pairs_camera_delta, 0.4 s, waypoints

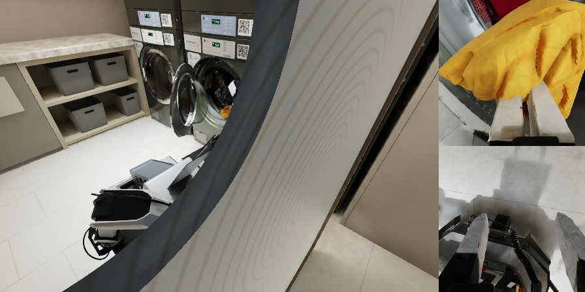R -22 371 721, 32 77 55, -57 63 -54, 60. L 61 -326 1541, 21 -13 97, 76 -60 -24, 9. Camera 1182, 0 -81 -59

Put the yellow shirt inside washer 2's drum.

R: position x=+0 y=+0 z=+0 rotation rx=+0.0 ry=-0.1 rz=+0.0 grip=+1 | L: position x=+35 y=-11 z=+69 rotation rx=+5.2 ry=+2.9 rz=-4.7 grip=-9
